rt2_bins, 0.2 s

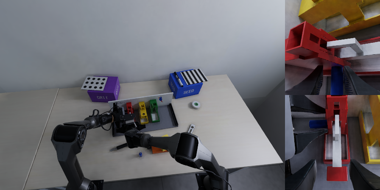R 327 93 79, 69 10 -71, 11 -99 -4, 46. L 410 129 63, 52 -61 -60, -80 -9 -60, 29. Camera -77 17 874, 62 -1 -79, -6 -100 -3

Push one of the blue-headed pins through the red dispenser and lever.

0 116 126 142 128 128 127 135 117 140 140 128 128 128 178
